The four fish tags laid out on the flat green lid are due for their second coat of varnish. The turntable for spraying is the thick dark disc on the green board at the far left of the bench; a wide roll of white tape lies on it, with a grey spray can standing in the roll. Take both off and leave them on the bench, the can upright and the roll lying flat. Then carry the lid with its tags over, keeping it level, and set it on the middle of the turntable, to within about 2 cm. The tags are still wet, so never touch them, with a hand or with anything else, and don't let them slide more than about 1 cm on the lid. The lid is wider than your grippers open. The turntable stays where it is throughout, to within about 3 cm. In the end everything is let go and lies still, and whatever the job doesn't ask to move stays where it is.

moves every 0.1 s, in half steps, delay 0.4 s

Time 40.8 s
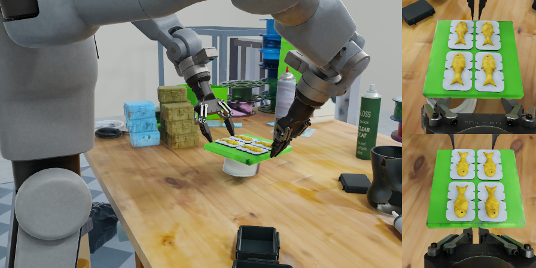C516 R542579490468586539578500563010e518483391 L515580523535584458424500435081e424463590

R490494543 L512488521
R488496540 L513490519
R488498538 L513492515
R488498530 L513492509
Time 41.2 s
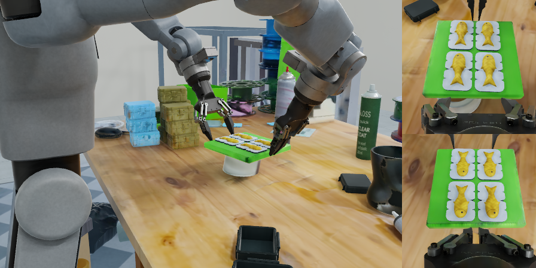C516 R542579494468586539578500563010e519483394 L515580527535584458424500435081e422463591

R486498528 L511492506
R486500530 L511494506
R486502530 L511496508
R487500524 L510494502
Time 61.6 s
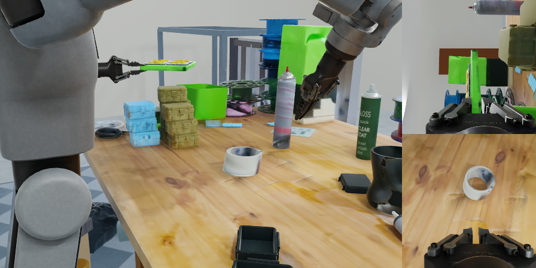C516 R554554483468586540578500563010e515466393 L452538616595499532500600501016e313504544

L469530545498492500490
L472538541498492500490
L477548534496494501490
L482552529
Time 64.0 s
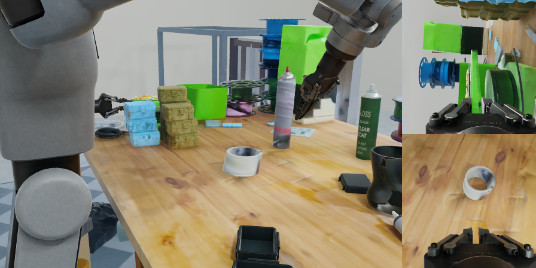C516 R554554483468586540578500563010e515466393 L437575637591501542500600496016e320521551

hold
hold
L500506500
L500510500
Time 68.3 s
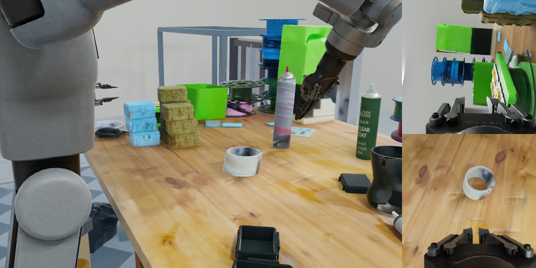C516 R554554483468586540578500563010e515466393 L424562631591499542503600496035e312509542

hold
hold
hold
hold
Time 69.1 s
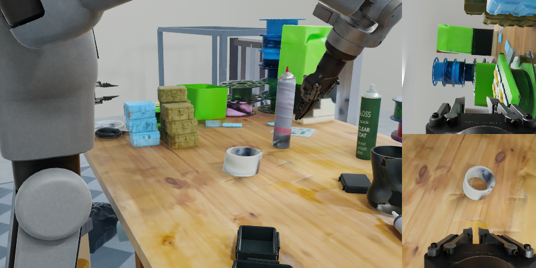C516 R554554483468586540578500563010e515466393 L424562631591499542503600495035e312508541

hold
hold
hold
hold
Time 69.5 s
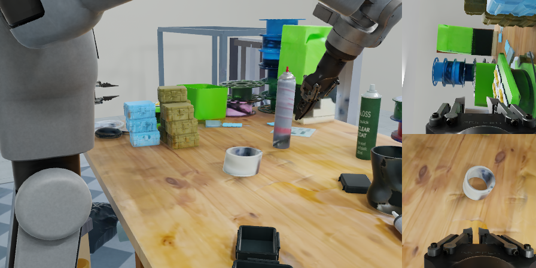C516 R554554483468586540578500563010e515466393 L424562631591499542503600495035e312508541

done
